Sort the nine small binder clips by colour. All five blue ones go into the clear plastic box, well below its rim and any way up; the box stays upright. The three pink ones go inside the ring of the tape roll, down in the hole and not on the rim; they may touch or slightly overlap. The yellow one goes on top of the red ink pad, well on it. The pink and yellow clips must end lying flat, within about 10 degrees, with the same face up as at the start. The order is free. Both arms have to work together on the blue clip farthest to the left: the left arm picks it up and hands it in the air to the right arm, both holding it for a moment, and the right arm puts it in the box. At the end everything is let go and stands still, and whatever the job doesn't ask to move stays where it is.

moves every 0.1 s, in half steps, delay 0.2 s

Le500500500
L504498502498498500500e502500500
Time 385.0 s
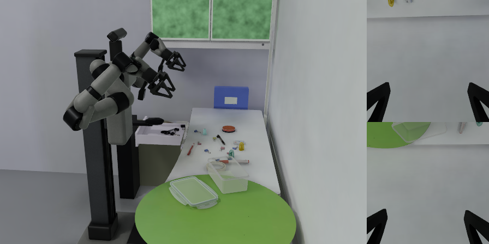C520 R486608632578562494511497599089e392624604 L500607757580560497508494599089e413624804

L510496503492498501500e506502501
L517492506486496501500e510502501
L521486510484494500500e512504503
L527484511482492500500e514504503
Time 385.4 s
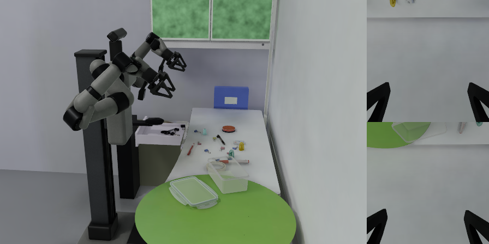C520 R486608632578562494511497599089e392624604 L501608757579561495508498600089e413624804

L532484515478492500500e516504502
L536482516474490501500e518504502
L540482518470490503500e522506504
L544482518468488503500e526504503
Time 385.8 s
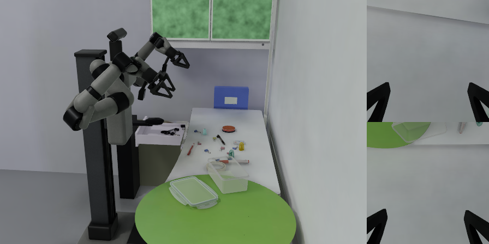C520 R486608632578562494511497599089e392624604 L506606760579561490502513599089e416625804

L548480521466486503500e528504503
L552482521466486505500e530504503
L557486522465486508500e532504503
L559490524463486508500e534504501
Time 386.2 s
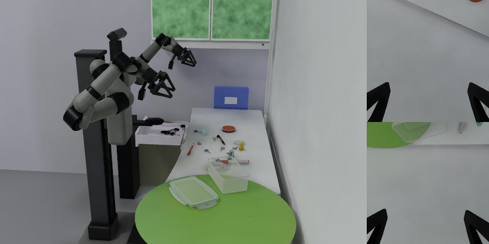C520 R486608632578562494511497599089e392624604 L515604763577562482493536593089e421626805

L563494524463486508500e534506501
L564498520461484510500e536504500
L566502515461484514500e540500500
L568508513463486516500e542498498
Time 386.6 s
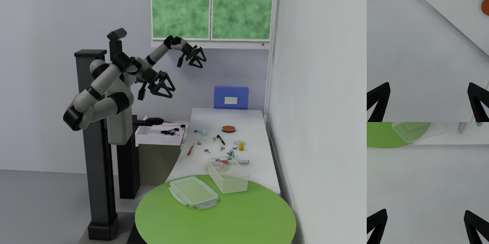C520 R486608632578562494511497599089e392624604 L528604768574562473480558579089e428627805

L569516509464486518500e544498498
L568520501466484518500e544496496
L568526495468484519500e544496494
L565534487470486523500e546492493
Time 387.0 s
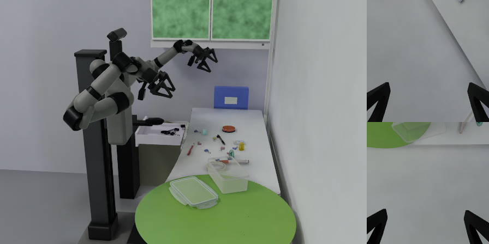C520 R486608632578562494511497599089e392624604 L541609769568564463463573558089e436627804

L564540481472486525500e545490491
L560544474476486525500e545488491
L553548466481486526500e543486490
L546554461483488528500e543484488
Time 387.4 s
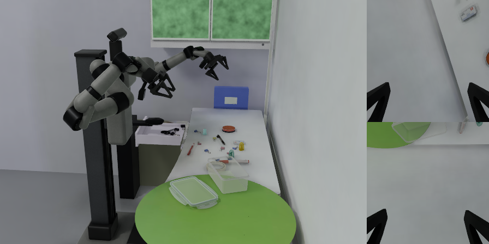C520 R486608632578562494511497599089e392624604 L554620766559568456443573537089e445626803

L538558456487488529500e541482488
L532562455493488529500e539480486
L523564453497490526500e537480486
L515566454499490526500e535478484
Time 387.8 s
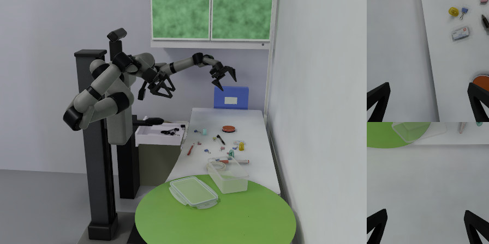C520 R486608632578562494511497599089e392624604 L562635757545575452424561524089e453623801

L508566457503490528500e533476485
L500566460507490525500e533474485
L492562465510490523500e529474485
L487562471514492523500e527474485
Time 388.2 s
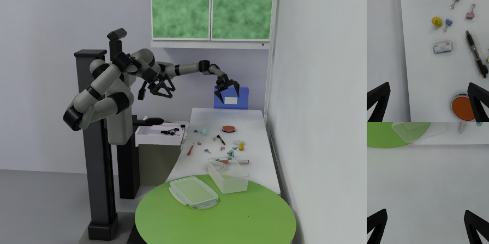C520 R486608632578562494511497599089e392624604 L562652747530584455411542518089e460619797

L482560480516492520500e524474483
L478556486518492518500e521474486
L477552494520492516500e519474486
L476548500522494514500e517474486
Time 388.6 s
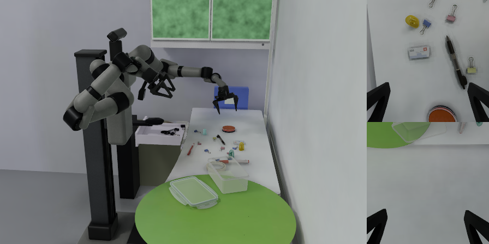C520 R486608632578562494511497599089e392624604 L557668741516592465404523516089e465615794

L477542506521494512500e515474488
L477536512521494508500e513476489
L478532516521494506500e509478491
L480526520521496506500e509480491
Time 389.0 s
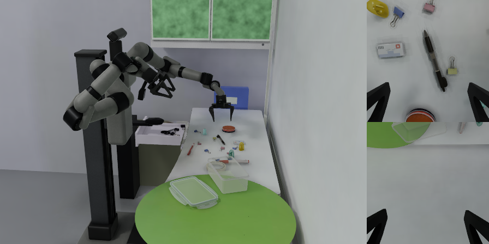C520 R486608632578562494511497599089e392624604 L550679741505598479401508514089e468610792

L484522522519496504500e509482491
L488516521516496502500e507482491
L490512519514498503500e505486493
L494508517512498501500e504490496
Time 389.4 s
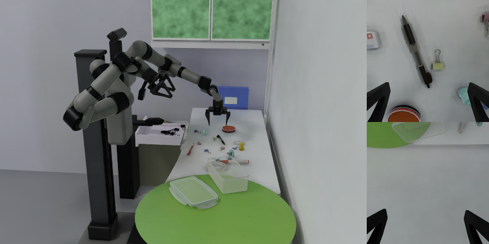C520 R486608632578562494511497599089e392624604 L544686745500600492401501512089e469607790

L497502512508498499500e504492496
L499502508e502494498
L503498506e502496498
L504496504
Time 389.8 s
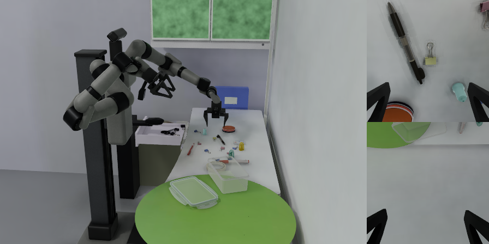C520 R486608632578562494511497599089e392624604 L542688747498600499401498511089e470605789

L504496504
L502498504
L502498504
hold
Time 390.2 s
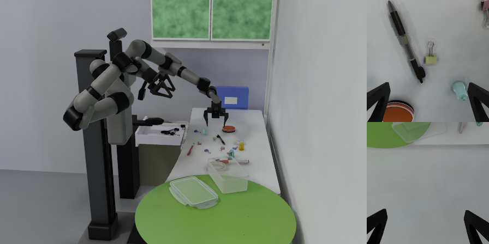C520 R486608632578562494511497599089e392624604 L542688747499600499401499511089e470604789

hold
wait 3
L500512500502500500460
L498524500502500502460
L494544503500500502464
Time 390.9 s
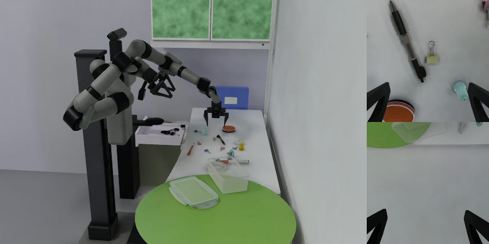C520 R486608632578562494511497599089e392624604 L543688748499600499401499511082e470605789

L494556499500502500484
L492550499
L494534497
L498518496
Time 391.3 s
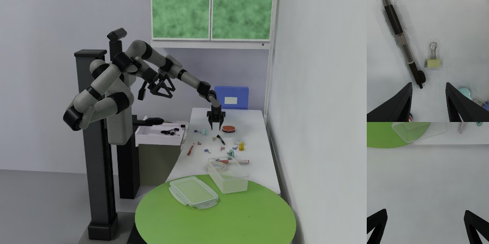C520 R486608632578562494511497599089e392624604 L542695749499600501400499510038e470608788

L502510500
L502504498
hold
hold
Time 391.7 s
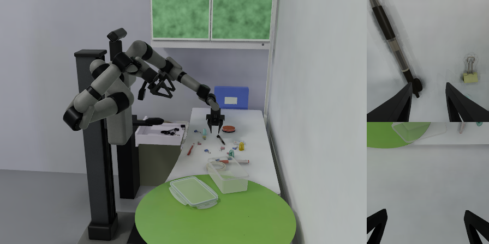C520 R486608632578562494511497599089e392624604 L542699749499600501401499510038e471610787

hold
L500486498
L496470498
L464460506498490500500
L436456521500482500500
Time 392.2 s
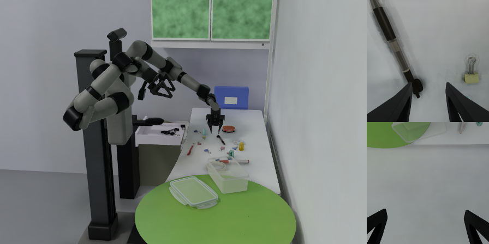C520 R486608632578562494511497599089e392624604 L542698748499600500401499511038e470609788

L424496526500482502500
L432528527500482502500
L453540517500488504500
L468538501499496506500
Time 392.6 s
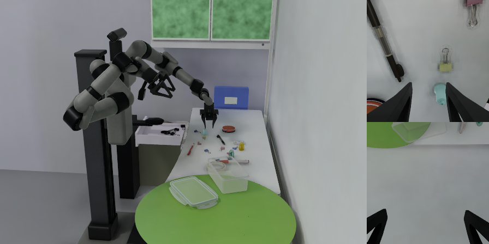C520 R486608632578562494511497599089e392624604 L532693751502600500400502501038e465604793

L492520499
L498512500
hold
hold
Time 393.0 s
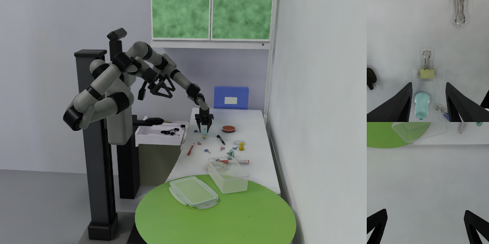C520 R486608632578562494511497599089e392624604 L526699752499600500400499498038e463606795

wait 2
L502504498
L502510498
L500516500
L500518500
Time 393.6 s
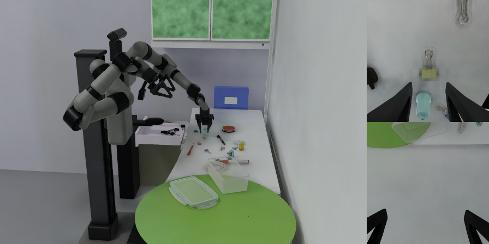C520 R486608632578562494511497599089e392624604 L527700753499600500400499497038e463606794

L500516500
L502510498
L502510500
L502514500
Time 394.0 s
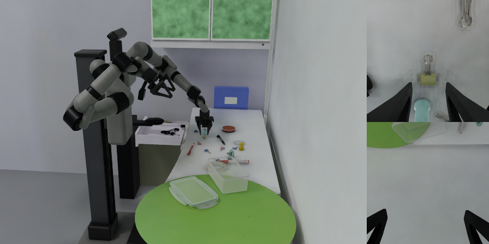C520 R486608632578562494511497599089e392624604 L526703752498600500400498497038e464608794

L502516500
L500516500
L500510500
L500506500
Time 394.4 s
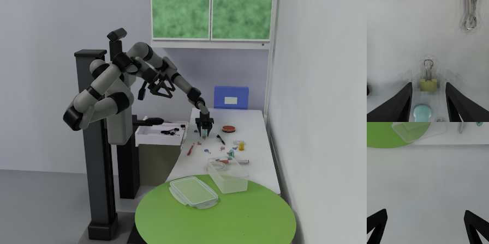C520 R486608632578562494511497599089e392624604 L526706752498600500400498497038e464610793

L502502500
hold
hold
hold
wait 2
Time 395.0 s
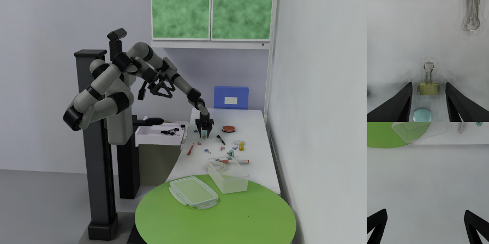C520 R486608632578562494511497599089e392624604 L526707752498600500400498497038e464611793

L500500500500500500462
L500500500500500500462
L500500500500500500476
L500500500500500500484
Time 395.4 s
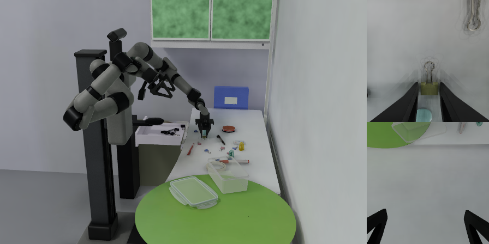C520 R486608632578562494511497599089e392624604 L527707752498600500400498497021e464611793

L500500500500500500484
L500500500500500500484
L500484502
L502470502
L513436511500502500490
L527408523500506500490
L555410547500512500490
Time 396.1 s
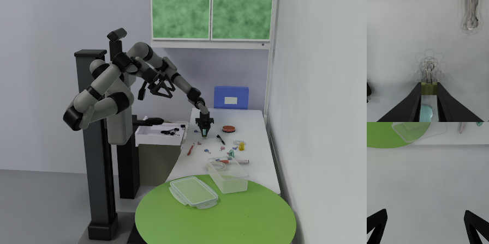C520 R486608632578562494511497599089e392624604 L527704753499600500400499498017e464609793

L575428563500518500490
L582462578502520500490
L582484578502520502490
L577504569500520504490
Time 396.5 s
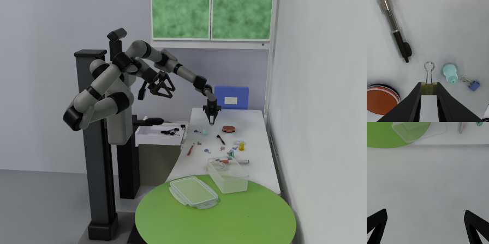C520 R486608632578562494511497599089e392624604 L540688762500600500400500508017e464601794

L574516559498522502490
L563532550498518502490
L553542543498516504490
L536552522499514506490
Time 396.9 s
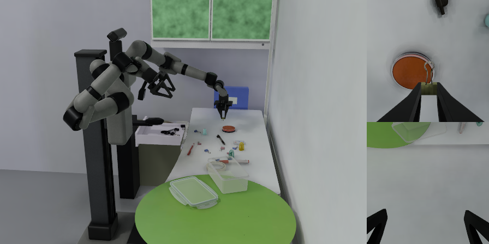C520 R486608632578562494511497599089e392624604 L557687778501600500403501523017e471606789

L527556505498510504490
L515554490498506502490
L508548483
L502536484
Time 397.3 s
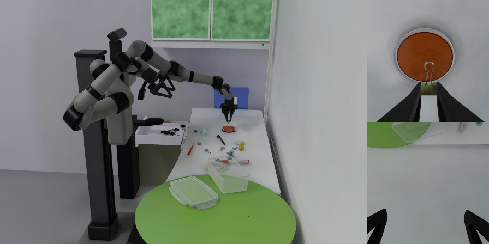C520 R486608632578562494511497599089e392624604 L565695786500600502404499529017e480613777

L495528486
L493516493
hold
L502496496
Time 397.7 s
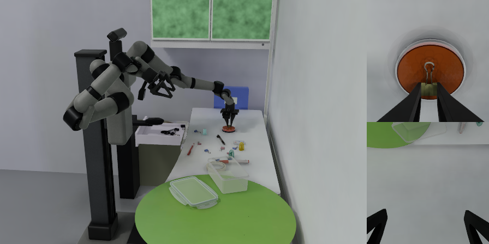C520 R486608632578562494511497599089e392624604 L566702785500600500405500530017e483620770

L500498496
L502496498
L502496498
hold
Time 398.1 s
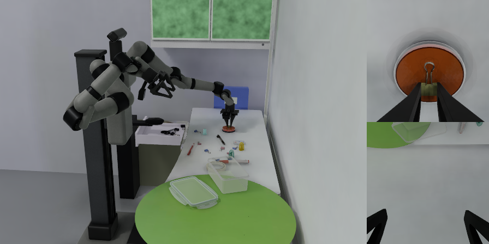C520 R486608632578562494511497599089e392624604 L566702784500600500405500531017e483621769

hold
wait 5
L500500500500502500516
L500500500500502500516
L500500500500500500514
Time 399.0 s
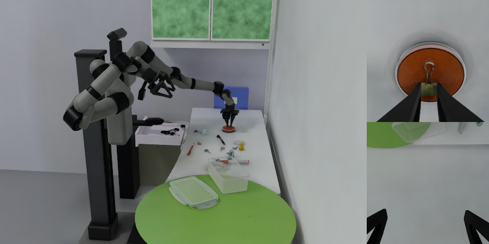C520 R486608632578562494511497599089e392624604 L566702784500600500405500531018e483621769

hold
hold
hold
hold
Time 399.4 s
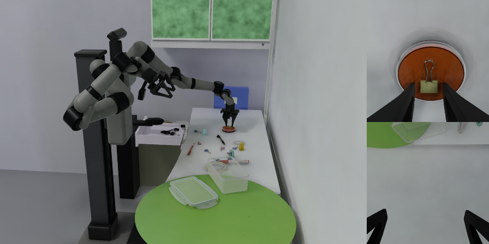C520 R486608632578562494511497599089e392624604 L566702784500600500405500531031e483620770

L498484500500502500500
L498466500
L494444503500512498500
L498438518499512494500e508416503
L488426517501522494500e509400489
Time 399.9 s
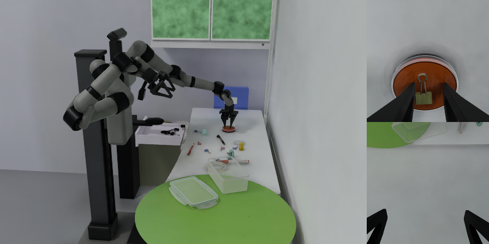C520 R486608632578562494511497599089e392624604 L563701781496600500407496536031e483616771

L472430501500538496500
L467432487497554494500
L457452496497556494508
L446472503498556496508
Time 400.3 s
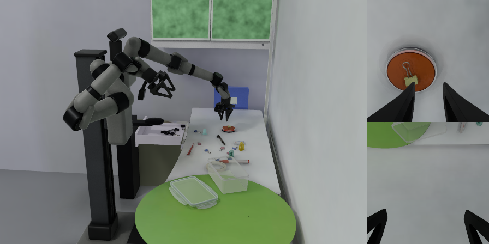C520 R486608632578562494511497599089e392624604 L557690782497600501417496556031e482601774

L443488498500558498505
L441496498500558498500
L443500494500558498500
L445498496500558498500
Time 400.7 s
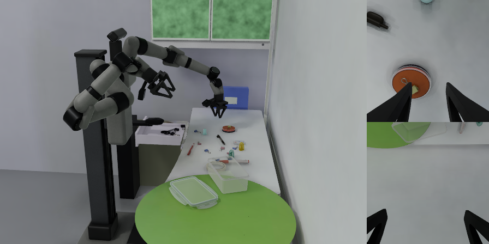C520 R486608632578562494511497599089e392624604 L547686780499600501446499584039e475593781

L443504494500558500500
L441506494500558500500
L439512492498560500500
L437516494498558500500
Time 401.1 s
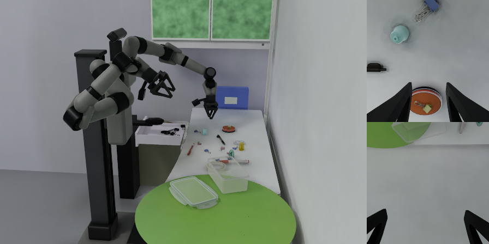C520 R486608632578562494511497599089e392624604 L536687778500600501486499599039e470590787

L435524495500556502500
L433530495500556502500
L449534493498548500500
L457540494498538502500
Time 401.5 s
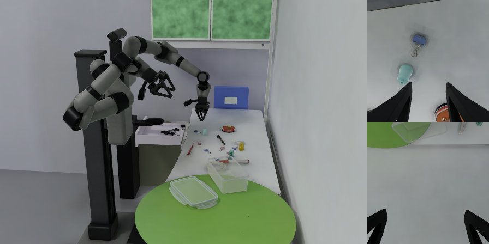C520 R486608632578562494511497599089e392624604 L524690776501600502528498596039e464589792

L474536497498522502500
L485530493498510502500
L496520496
L500512498
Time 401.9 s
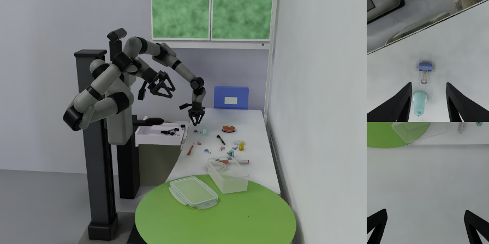C520 R486608632578562494511497599089e392624604 L517697776500600501549499587039e462591793

L498508500
hold
hold
hold
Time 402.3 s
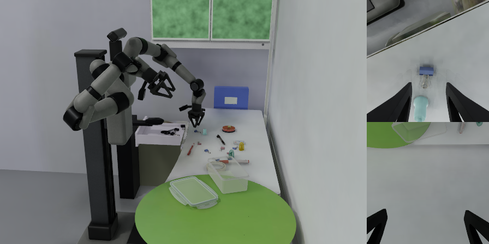C520 R486608632578562494511497599089e392624604 L516699776500600501550499587039e463592793

L498506498498498500500
L498512498500494500500
L496516498500492500500
L498516498500494500500
L500516498500494500500
L500512498500494500500
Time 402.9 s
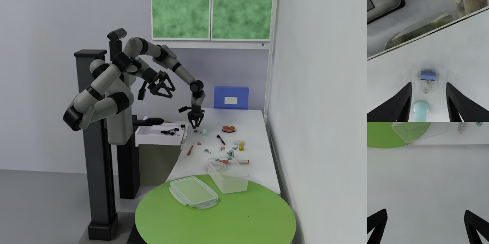C520 R486608632578562494511497599089e392624604 L516701775500600501548499588039e463593793

L502512496
L504512500
L504514500
L502514500
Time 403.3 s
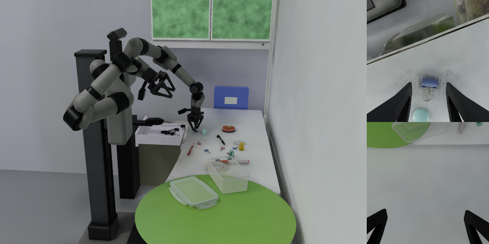C520 R486608632578562494511497599089e392624604 L515704775499600501545499589039e464595793

L504510500
L504504500
L506500499
L506498501
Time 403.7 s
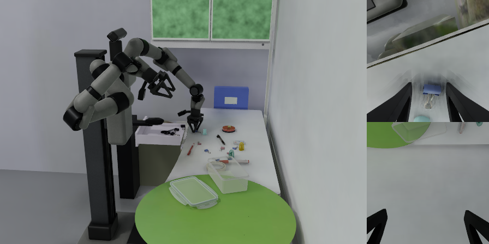C520 R486608632578562494511497599089e392624604 L515707775499600500545500589039e464596792

L506498501
L504500502
hold
hold
hold
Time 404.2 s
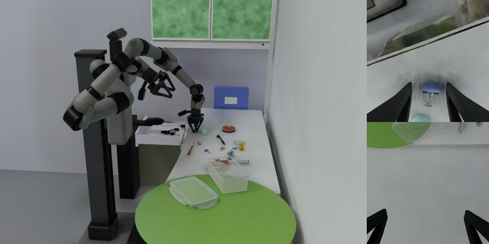C520 R486608632578562494511497599089e392624604 L515707775499600500545500589039e464597792

hold
L500500500500500500461
L500500500500500500461
L500500500500500500476
L500500500500500500483
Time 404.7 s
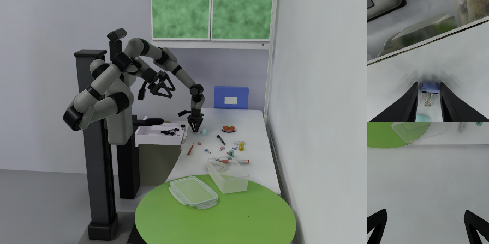C520 R486608632578562494511497599089e392624604 L515707775500600501545500589021e464597792

L500500500500500500483
L500500500500500500483
R500500500500500500460 L500484500
R500500500500500500460 L500468498
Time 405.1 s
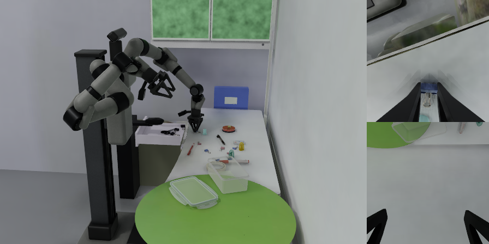C520 R486608632578562494511497599089e392624604 L515707775500600501545500589018e464596792

R500500500500500500460 L500432484496500498490
R500500500500500500467e514512499 L503402472492500499490
R500500500500500500484e514514499 L504394445488504499490
R498498502498500498495 L504400425484506498490
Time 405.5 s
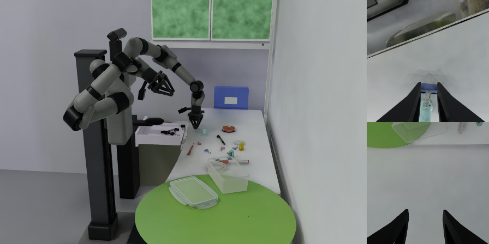C520 R486608632578562494511496599033e392625604 L516699772500600499545501589018e463592793

L502416403478506498490
R500504500 L502430399476508498490
L503444395476510498490
L502452385474510501490
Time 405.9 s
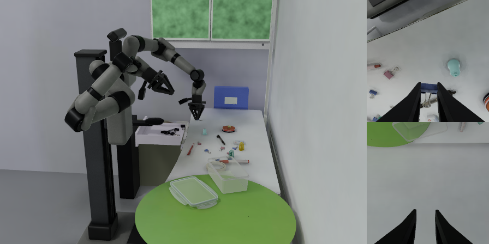C520 R486607632579561493511497599021e393626604 L517681757502599487548511587018e460584793

L501458375472512501490
L501462375472512499490
L501466375470514499490
L499468375470514501490
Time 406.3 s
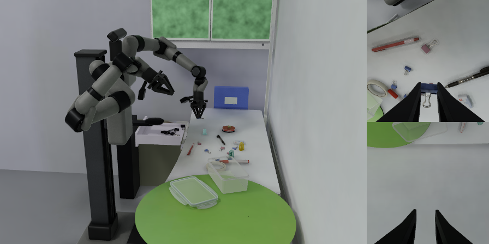C520 R486608632578562493511497599021e394626604 L518673736502596471553524581018e463583791

L499472375472514503490
L493480376472514505490e540544474
L495488394474514503490e534548476
L493496414480512504490
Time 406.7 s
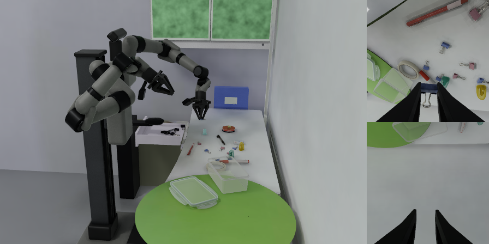C520 R486608632578562493511497599021e394626604 L521666713500589454561537571018e469587786

L489510447488508503490
L495514468492506503490
L499506488
L498502496
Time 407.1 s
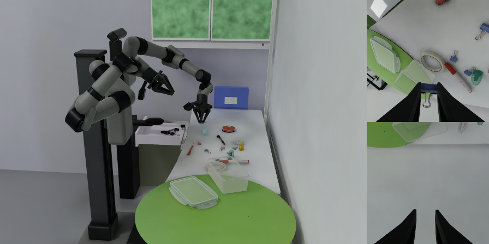C520 R486608632578562493511497599021e394626604 L520666698496583444564545562018e475594782

L496496496
L496496498
L496498498
L496498498
L496498498
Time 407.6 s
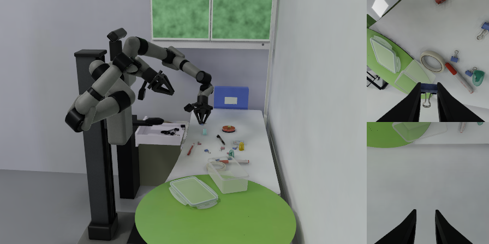C520 R486608632578562493511497599021e394626604 L520667697495582443564546561018e475595782

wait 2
Re500500500
R504498500504498500500e502500500
R508498497508498499500e506502497
R514492495512498499500e510502497
R517488490514498497500e514502495
